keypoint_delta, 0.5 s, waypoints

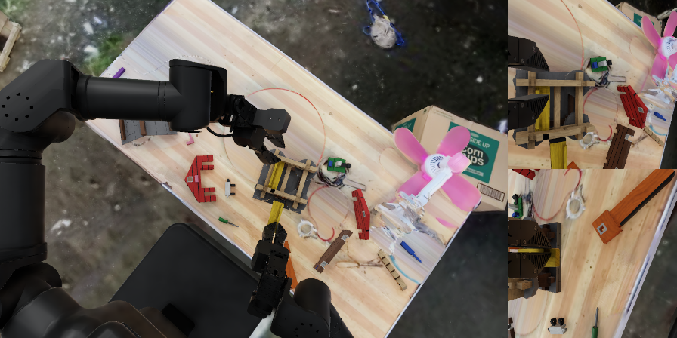R 61 877 -14, 16 86 48, -95 0 32, 5. L 62 814 195, 49 86 -15, -31 1 -95, 33. Camera 985, 0 98 18, 100 0 0

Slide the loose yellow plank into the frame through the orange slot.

R501500501495499501505499498 L503512500497500495500500503
